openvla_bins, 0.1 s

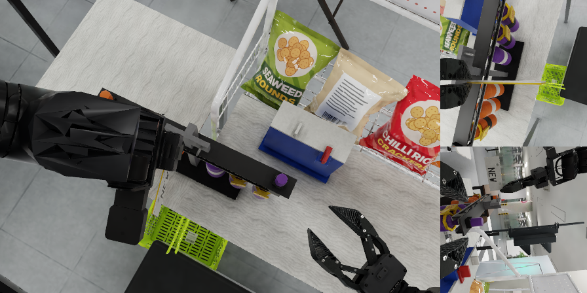R 183 133 742, -69 -71 12, 71 -65 27, 59. L -90 6 728, 6 3 100, -98 -21 6, 4. Camera 975, 0 -26 -96

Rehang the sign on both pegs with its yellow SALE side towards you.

128 128 128 128 128 128 163 123 125 129 129 121 104 0
